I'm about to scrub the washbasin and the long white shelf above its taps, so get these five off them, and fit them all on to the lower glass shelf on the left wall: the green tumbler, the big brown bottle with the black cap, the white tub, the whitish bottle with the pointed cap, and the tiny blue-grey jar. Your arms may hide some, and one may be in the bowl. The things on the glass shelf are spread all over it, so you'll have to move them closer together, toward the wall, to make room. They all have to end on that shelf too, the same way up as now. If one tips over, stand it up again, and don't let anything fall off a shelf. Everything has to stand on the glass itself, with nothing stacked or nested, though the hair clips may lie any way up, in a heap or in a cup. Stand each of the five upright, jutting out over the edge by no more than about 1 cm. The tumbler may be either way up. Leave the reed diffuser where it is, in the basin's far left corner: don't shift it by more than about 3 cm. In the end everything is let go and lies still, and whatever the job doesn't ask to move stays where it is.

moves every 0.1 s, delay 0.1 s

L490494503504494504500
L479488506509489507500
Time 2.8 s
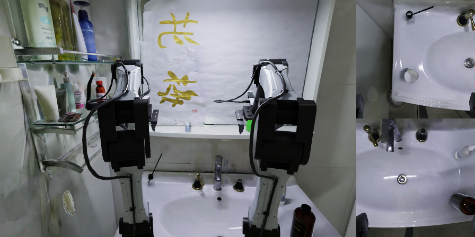C516 R568561412503590544600500492098 L464559418501588547600501496098

L469476507516483511490
L464466506521479514490
R502502492499496501500 L459456504525475515486
R503504485498493503500 L456451504528473514491
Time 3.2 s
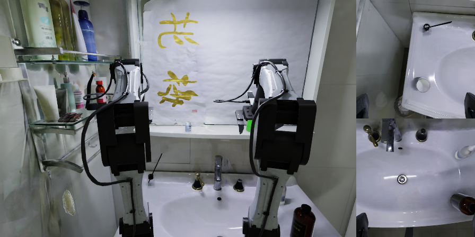C516 R569561411503590544600500493098 L456551420481577561598512514083

R512504476498492503500 L455451503529471512486
R518503471499491503500 L455452503530470510490
R526501467501493502500 L458456504531471508488
R529501466503493502500 L458458504531471506492
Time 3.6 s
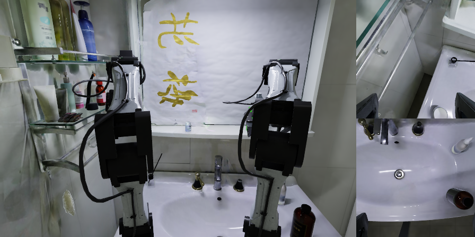C516 R579562402502590543600502492098 L444540420458557570589514542067

R530504468502494503500 L456467504529474504500
R529507472502495504500 L453472505528476503500
R524503478502496503500 L455484503523479502500
R521500483503497502500 L460490503520483501500
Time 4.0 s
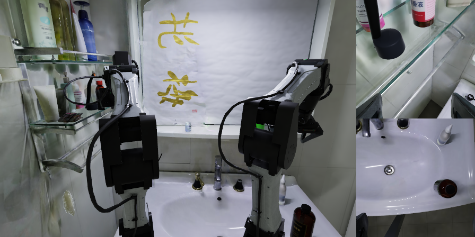C516 R591563393503590544599503488098 L433537421442544568578507562064

R513498489503498502500 L471494501514487501500
R508496493504499501500 L479497498510491500500
R503496497503499500500 L491496500505496500500
R501497500502499499500 L498499501502500500500
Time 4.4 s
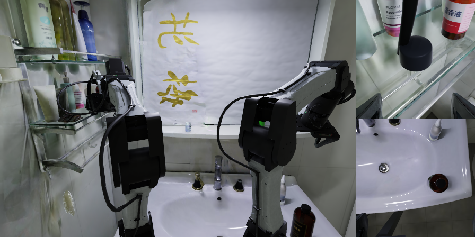C516 R597563389504590544599503486098 L425539422435540565571502570064

R499497502 L502497502
R499497502 L501497502
R499497502 L501497502
R499498502 L500497501
R499497502 L501497502
R499498502 L501497501
R499498502 L501497501
R499498502 L500497501
R499498501 L500497501
R499498501 L500497501
R498498501 L500497501
R498498502 L500497501
R498498502 L500497501
R498498502 L500497501
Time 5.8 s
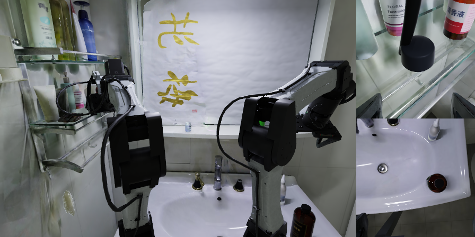C516 R597563389504589544599502486098 L426539422436540566572502569064

R499498501 L500497501
R499498501 L500498501
R499498501
R498498502
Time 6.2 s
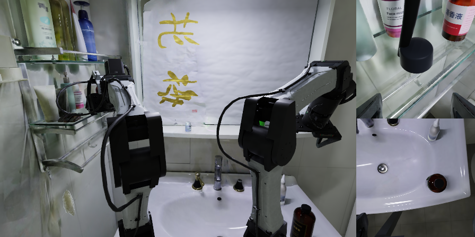C516 R597563389504589544599502486098 L426539422436539566572501569064

R498498502
R498498502
R498498501 L494493509502502502500
R498498501 L487486518505503503500
R499498501 L478487525504503503500
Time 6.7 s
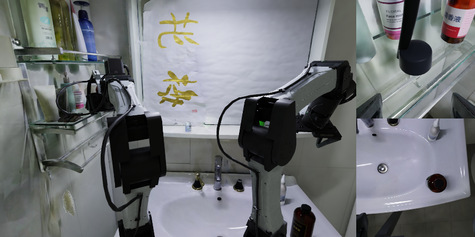C516 R597563389504589544599502486098 L425538424436538567573500569064

R498498502 L474487529503503503500
R498498502 L476486526503502503500
R498498501 L479486522502502503500
R499498501 L484487515502501503500
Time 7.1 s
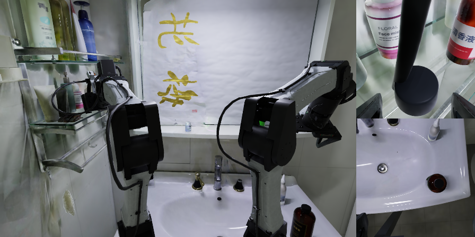C516 R597563389504589544599502486098 L416539433437538568573500568064

R498498501 L487489511502500503500
R498498502 L493490506501500502460
R498498502 L495490504501500502460
R498498501 L497489502501500502460
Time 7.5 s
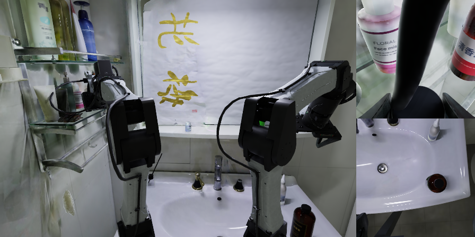C516 R597563389504589544599502486098 L414539435437538568573500568046

R499498501 L498490500501500502460
R499498501 L498489500501500502460
R498498502 L496491491500493500490
R498498502 L495493482498486498490
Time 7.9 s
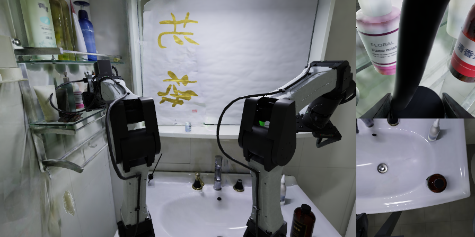C516 R597563389504589544599502486098 L414539435436538567573501569046

R498498501 L494490466500475499490
R499498501 L494488454502467500490
R498498501 L494493451501462501490
R498498502 L492494449500459502490
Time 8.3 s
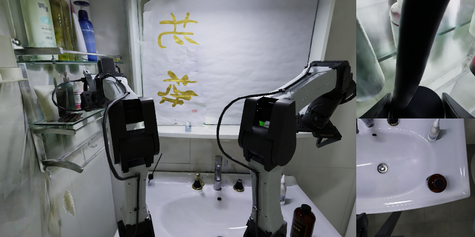C516 R597563389504589544599502486098 L412539426421540547551502586046

R498498502 L491492454500462503490
R498498501 L490492460500466503490
R499498501 L491494470500474502490
R498498501 L493495478500480502490
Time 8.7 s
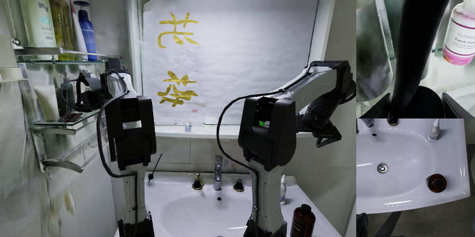C516 R597563389504589545599502486098 L410537418411538525527501596046

R498498502 L496496485501488502490
R498498502 L499498490502493503490
R498498501 L500498492502496502490
R498498501 L500499493501496502490
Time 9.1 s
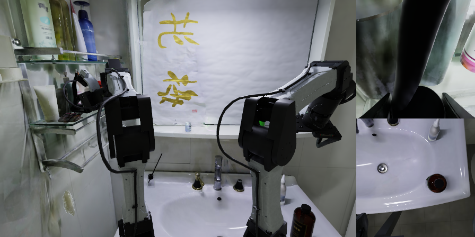C516 R597563389504589545599502486098 L409538416409537518520501598046

R498498501 L501498495500498501490
R498498501 L501499497499500499490
R498498501 L501500496
R498498501 L501499496
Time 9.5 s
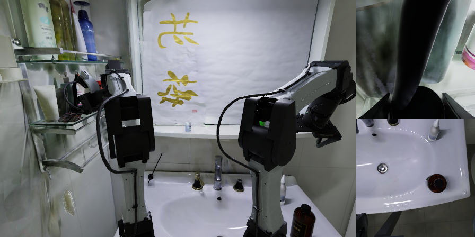C516 R597563389504589545599502486098 L409539417409538519521500598046

R498498501 L501499496
R499498501 L501498496
L501498495
L501498495
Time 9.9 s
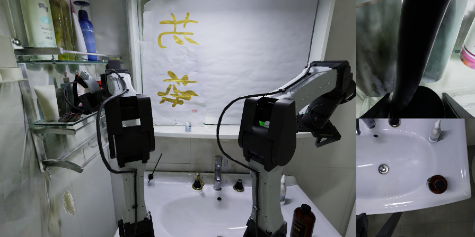C516 R597563389504589545599503487098 L409539417410538519521500598046

L501498495
L501498495
L501498495
L500498495
L500498496
L500498496
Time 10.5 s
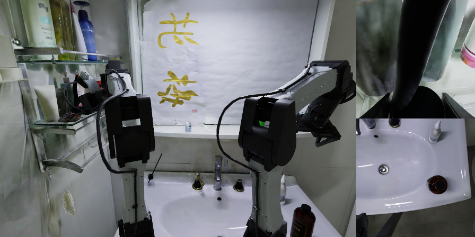C516 R597563389504589546599502487098 L409539417410538519521500598046

L501498497
L501498496
L501498496
L500499495499498500514
L500501494499497500511
L510497486500495501510
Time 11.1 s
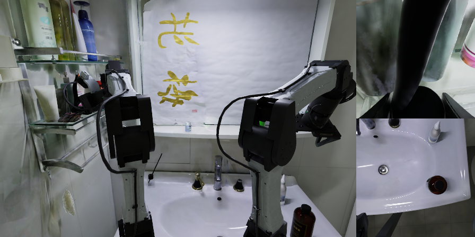C516 R597563389504589546599502487098 L409539416410539519521501598056

L520493478501492502500
L532490475501492503500
L539488474501493504500
L536488486501496506500
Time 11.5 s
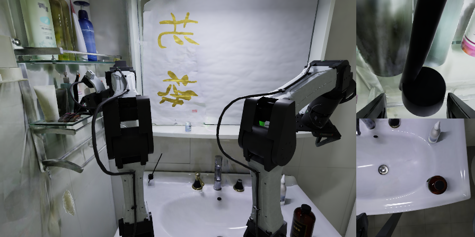C516 R597563389504589546599502487098 L418537414409538518519499598056

L531488498501497508500
L521483524502500513500
L514478547503502518500
L509479561503501520500
